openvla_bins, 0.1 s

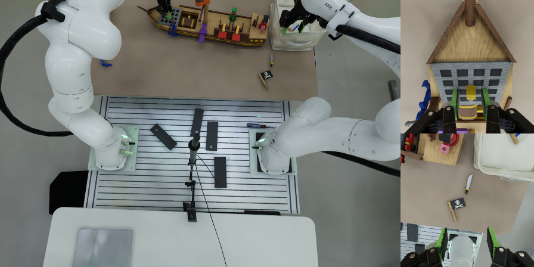R 363 -412 883, -1 25 97, 99 -14 5, 62. L -154 -602 1109, 24 29 93, 20 -95 25, 37. Camera 1003, 1 -25 -97

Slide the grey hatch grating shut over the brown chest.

128 128 128 128 128 128 183 128 128 128 128 129 128 1
